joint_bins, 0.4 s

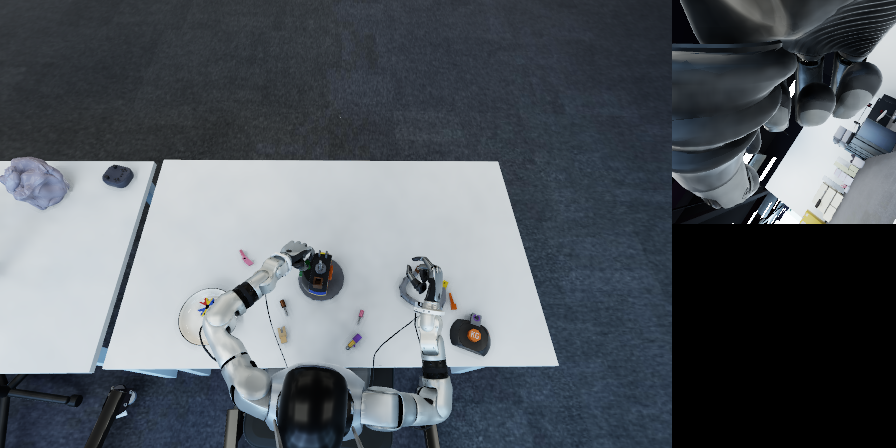R joints 1 -51 -2 -12 17 2 -12, 352 -217 273, 51 84 19, 66 -52 54, 16, tips -41 79 127, -39 108 127, -32 75 77, -47 78 73, -57 81 60. L joints -64 50 -76 11 -12 16 -17, 382 71 132, -17 -48 -86, 95 -30 -2, 13, tips 15 82 129, 12 109 128, 14 81 76, 29 84 75, 42 84 66. Camera -6 -28 1121, 48 2 -88, 8 -100 2

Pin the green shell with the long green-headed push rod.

128 128 128 128 128 128 128 61 128 128 128 128 128 128 128 128 128 128 128 128 128 128 128 129 128 128 127 128 128 129 0 128 128 128 128 128 128 128 128 128 128 128 128 128 128 128
